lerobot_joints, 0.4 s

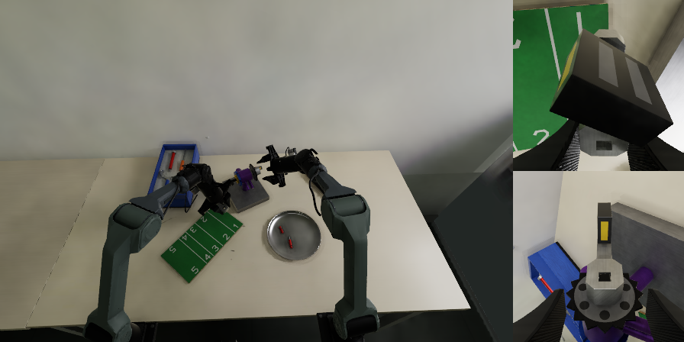R joints 9 128 -98 55 40 29, 529 -104 137, 44 61 -66, -65 -30 -70, 60. L joints -25 131 -100 -16 59 -63, 404 52 71, 0 -27 -96, 70 -69 19, 32. Camera -111 -55 895, 64 -2 -77, -4 -100 0
{"right_j1.pos": 9.0, "right_j2.pos": 128.0, "right_j3.pos": -97.6, "right_j4.pos": 55.2, "right_j5.pos": 40.4, "right_j6.pos": 28.8, "right_grip.pos": 61, "left_j1.pos": -25.1, "left_j2.pos": 130.5, "left_j3.pos": -100.4, "left_j4.pos": -16.2, "left_j5.pos": 59.5, "left_j6.pos": -62.8, "left_grip.pos": 32}

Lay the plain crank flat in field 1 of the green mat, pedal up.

{"right_j1.pos": 9.0, "right_j2.pos": 128.0, "right_j3.pos": -97.6, "right_j4.pos": 55.2, "right_j5.pos": 40.4, "right_j6.pos": 28.8, "right_grip.pos": 60, "left_j1.pos": -24.8, "left_j2.pos": 134.7, "left_j3.pos": -103.8, "left_j4.pos": -18.0, "left_j5.pos": 64.2, "left_j6.pos": -65.8, "left_grip.pos": 0}
